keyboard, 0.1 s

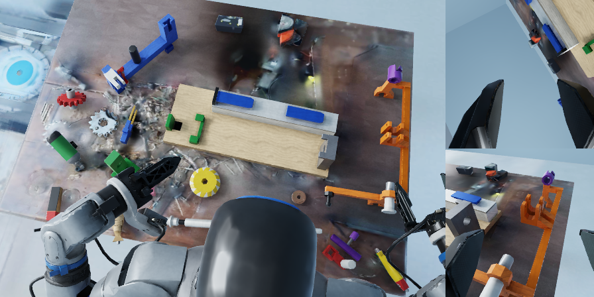R 352 714 169, -19 26 95, 98 2 20, 82. L -90 670 193, 70 34 63, -49 87 7, 45. Camera 859, 0 95 31, 100 0 0

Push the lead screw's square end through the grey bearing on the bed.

L> d4 f2 i1 e3 j2 x1
